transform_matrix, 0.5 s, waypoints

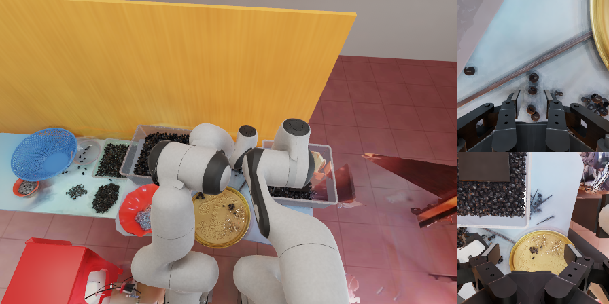R 327 -150 322, 0 2 -100, -100 -1 0, 85. L 510 -47 34, -1 0 -100, -57 82 0, 30. Camera -84 -3 1178, 52 3 -86, 7 -100 1
right matrix: 0.006 -1.000 0.001 0.327 -1.000 -0.006 0.017 -0.150 -0.017 -0.001 -1.000 0.322; gripper: 0.085
left matrix: -0.823 -0.568 -0.010 0.510 -0.568 0.823 -0.004 -0.047 0.010 0.002 -1.000 0.034; gripper: 0.030

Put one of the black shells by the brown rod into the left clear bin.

left matrix: -0.820 -0.573 -0.003 0.509 -0.573 0.820 -0.001 -0.047 0.003 0.001 -1.000 0.022
